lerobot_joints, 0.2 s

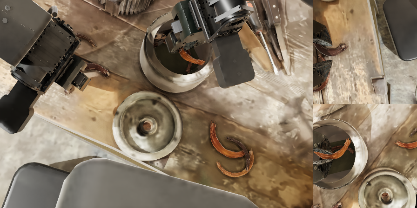R joints -109 -15 119 -80 24 -58 43, 422 -38 98, 1 -1 -100, -58 81 -1, 10. L joints -86 59 -108 -127 -42 -29 -64, 314 151 27, 16 -6 -99, 29 96 -1, 29. Camera 121 56 840, 23 -11 -97, 29 -94 17
{"right_j1.pos": -108.7, "right_j2.pos": -14.9, "right_j3.pos": 119.2, "right_j4.pos": -80.3, "right_j5.pos": 24.2, "right_j6.pos": -58.3, "right_j7.pos": 42.8, "right_grip.pos": 11, "left_j1.pos": -85.5, "left_j2.pos": 58.7, "left_j3.pos": -107.7, "left_j4.pos": -127.4, "left_j5.pos": -41.8, "left_j6.pos": -28.6, "left_j7.pos": -64.4, "left_grip.pos": 31}

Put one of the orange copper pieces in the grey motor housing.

{"right_j1.pos": -106.8, "right_j2.pos": -15.4, "right_j3.pos": 117.8, "right_j4.pos": -79.8, "right_j5.pos": 24.9, "right_j6.pos": -58.5, "right_j7.pos": 43.5, "right_grip.pos": 0, "left_j1.pos": -85.0, "left_j2.pos": 58.3, "left_j3.pos": -108.0, "left_j4.pos": -126.8, "left_j5.pos": -42.6, "left_j6.pos": -28.5, "left_j7.pos": -63.8, "left_grip.pos": 32}
